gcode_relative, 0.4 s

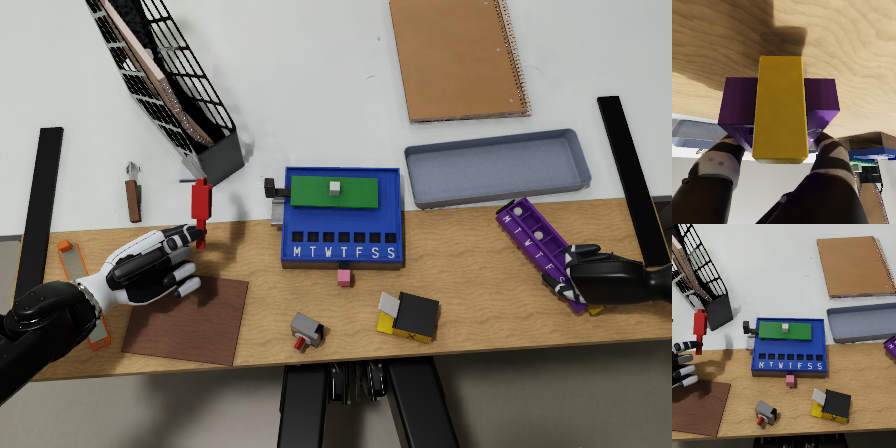R 450 -270 42, 60 44 -67, -59 80 0, 50, tips 10 35 210, 15 98 204, -3 54 137, -25 64 135, -47 75 135. L 457 220 150, 44 -82 36, 58 -5 -81, 8, tips 9 64 194, 17 125 183, 25 88 133, 47 95 126, 69 106 120. Camera 119 51 891, 42 0 -91, -1 -100 0

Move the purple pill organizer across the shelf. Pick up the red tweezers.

T1 G91 G1 X-3.2 Y-2.1 Z-12.3 A0.0 B0.3 C0.2 S70.0
T1 M100 (thumb) 1.5 -8.7 -1.0
T1 M100 (index) 1.1 4.4 -0.1
T2 G91 G1 X-0.1 Y-37.2 Z7.9 A-11.4 B6.7 C2.6 S0.0
